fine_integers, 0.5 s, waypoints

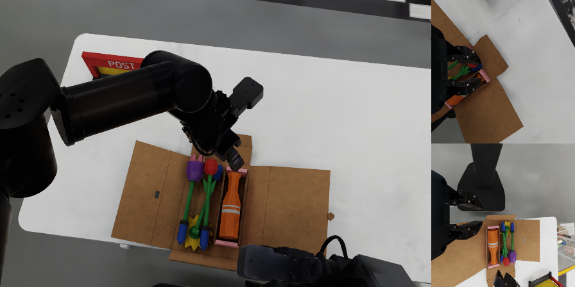R 185 -47 131, 2 41 -91, 100 -4 0, 35. L 437 35 94, 2 -17 -98, -60 -79 13, 40. Camera 141 28 926, 37 4 -93, 12 -99 0
18538,-4685,13141,-20312,-19532,-4347,3453,43740,3517,9357,28291,-9370,1160,4014

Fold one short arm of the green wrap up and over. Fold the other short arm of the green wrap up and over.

18615,-4833,13086,-20318,-19550,-4343,3496,46900,5445,8696,25241,-14097,2033,4566
